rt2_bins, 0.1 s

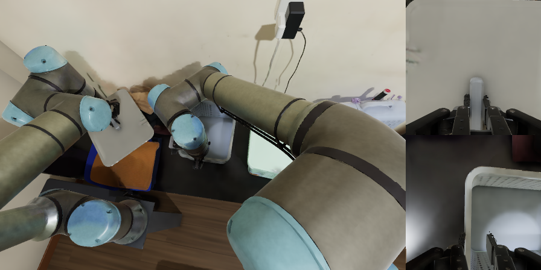R 284 104 166, 15 0 -99, 99 1 15, 31. L 340 460 249, 0 -1 -100, -74 67 -1, 18. Camera 70 10 835, 40 14 -91, 16 -98 -8

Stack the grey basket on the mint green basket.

0 128 128 123 127 128 128 114 128 128 128 128 128 128 255
